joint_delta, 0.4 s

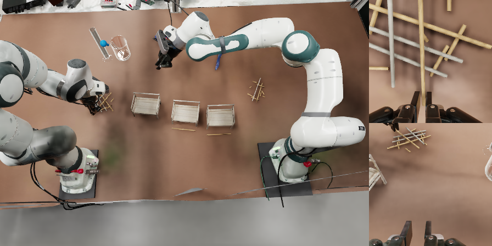R joints 1 68 61 -86 -30 147 -51, 473 116 126, -16 62 -77, 97 23 -3, 20. L joints 13 -1 -26 -167 14 151 11, 265 481 26, -22 16 -96, -59 -81 0, 11. Camera -224 12 1145, 34 -2 -94, -5 -100 0

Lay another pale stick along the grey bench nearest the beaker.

R500500500500500500500499 L505516503499528516480499
